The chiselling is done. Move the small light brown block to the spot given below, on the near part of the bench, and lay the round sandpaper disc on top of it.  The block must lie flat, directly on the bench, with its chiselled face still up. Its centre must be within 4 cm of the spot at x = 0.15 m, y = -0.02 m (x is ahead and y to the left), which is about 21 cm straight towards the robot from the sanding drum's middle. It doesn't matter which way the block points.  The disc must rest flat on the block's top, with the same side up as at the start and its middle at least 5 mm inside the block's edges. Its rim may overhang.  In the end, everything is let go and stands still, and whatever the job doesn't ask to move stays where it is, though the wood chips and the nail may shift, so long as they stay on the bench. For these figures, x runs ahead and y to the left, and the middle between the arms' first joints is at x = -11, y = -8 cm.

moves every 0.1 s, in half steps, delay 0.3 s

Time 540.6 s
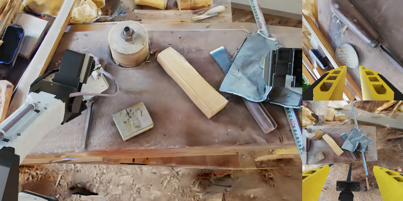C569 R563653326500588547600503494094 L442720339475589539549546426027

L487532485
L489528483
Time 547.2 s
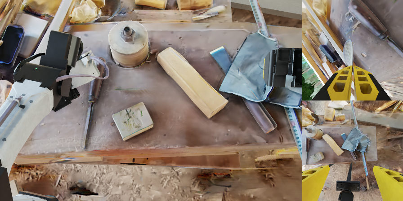C569 R563653326500588547600503494094 L438707341474589537549545425001

hold
hold
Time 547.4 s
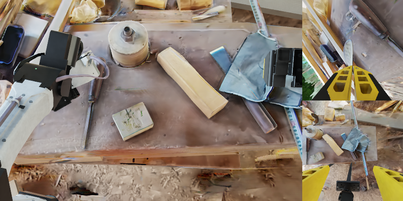C569 R563653326500588547600503494094 L438707342474589537549546426001

L525490486506506502500
L550480474512510505500
L546484471512508505500
L541502459510502507500
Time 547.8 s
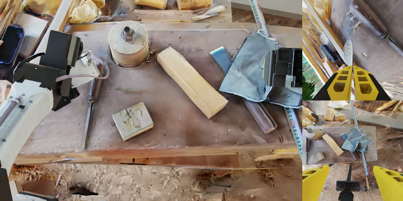C569 R563653326500588547600503494094 L439706342473589538548546426001

L544518449507502511500
L552520444509504513500
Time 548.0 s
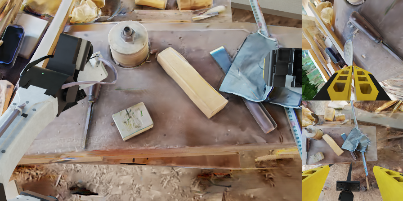C569 R563653326500588547600503494094 L445702341476586545544551426001

L552518446513502513500
L548520447515500513500
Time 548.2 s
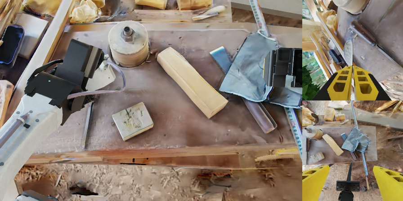C569 R563653326500588547600503494094 L449700339476584549542554427001

L546522449517498513500
L544520451519498513500
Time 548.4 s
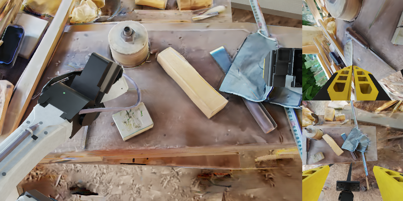C569 R563653326500588547600503494094 L456700335477582553537558427001

L545522453519498515500
L543526455517498515500
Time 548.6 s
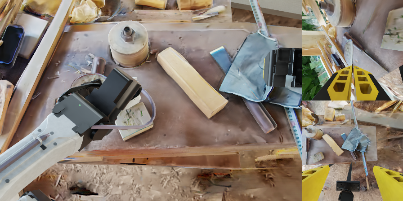C569 R563653326500588547600503494094 L463700331477579558533562429001

L545524459519498515500
L553514464523498512500
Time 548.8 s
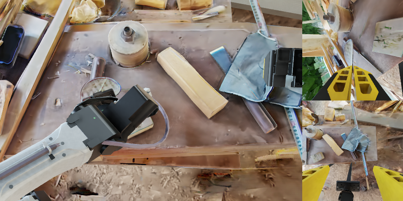C569 R563653326500588547600503494094 L469700327478575563530566431001

L560506468526498508500
L548522479524498504500
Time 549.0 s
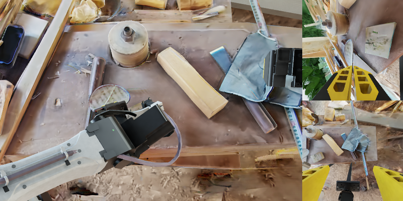C569 R563653326500588547600503494094 L474702322477572565525569432001

L531538490520496501500
L514548495516496503500
